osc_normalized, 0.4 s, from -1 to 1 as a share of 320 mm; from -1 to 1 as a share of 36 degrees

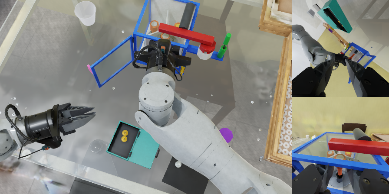R 547 35 133, 93 15 -34, 16 -99 0, 26. L 285 168 109, 58 -82 -3, 63 47 -62, 29. Camera 123 -42 834, 32 10 -94, 30 -95 0

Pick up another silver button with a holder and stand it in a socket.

[-0.002, 0.003, -0.019, 0.000, 0.000, 0.000, 1.00, 0.000, 0.000, 0.000, 0.000, 0.000, 0.000, 0.23]
